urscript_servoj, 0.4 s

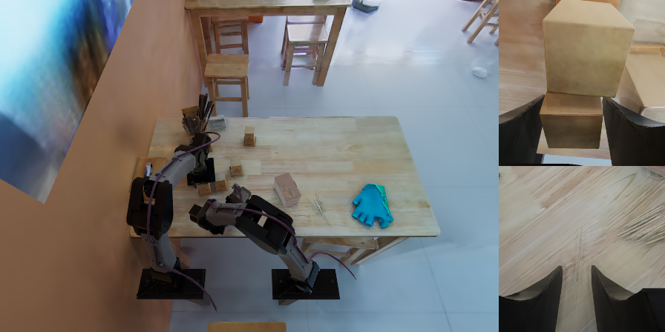R joints 62 119 73 -60 58 109, 263 -8 30, 68 -53 -51, -62 -79 -1, 29. L joints -13 109 78 -47 -5 -20, 357 152 52, 23 4 -97, 14 -99 -1, 57. Camera -126 -45 990, 52 1 -86, 0 -100 -1
servoj([1.0753, 2.0767, 1.2720, -1.0458, 1.0165, 1.9070]) # right
rq_move(169) # right
servoj([-0.2241, 1.8951, 1.3554, -0.8139, -0.0930, -0.3522]) # left
rq_move(88) # left

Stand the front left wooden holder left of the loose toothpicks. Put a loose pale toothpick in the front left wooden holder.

servoj([1.0778, 2.1153, 1.2751, -1.0482, 1.0162, 1.9130]) # right
rq_move(173) # right
servoj([-0.2232, 1.8946, 1.3641, -0.8145, -0.0944, -0.3513]) # left
rq_move(91) # left
